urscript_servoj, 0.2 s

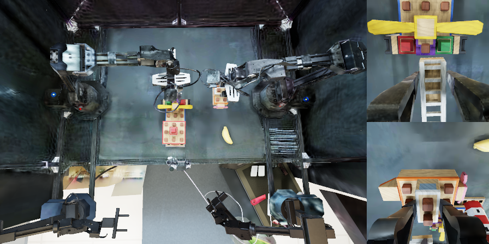R joints 3 -23 31 -1 66 6, -17 -178 189, 1 27 -96, -100 3 0, 31. L joints 6 16 -7 -14 82 95, -6 33 157, -24 0 -97, -2 100 0, 31. Camera -310 -5 1035, 19 -1 -98, -1 -100 1
servoj([0.0604, -0.4070, 0.5403, -0.0261, 1.1466, 0.1064]) # right
rq_move(133) # right
servoj([0.1053, 0.2834, -0.1206, -0.2499, 1.4250, 1.6644]) # left
rq_move(134) # left

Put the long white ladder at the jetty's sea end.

servoj([0.0550, -0.4092, 0.5226, -0.0155, 1.1310, 0.0944]) # right
rq_move(178) # right
servoj([0.0680, 0.2967, -0.1316, -0.2532, 1.4202, 1.6528]) # left
rq_move(181) # left
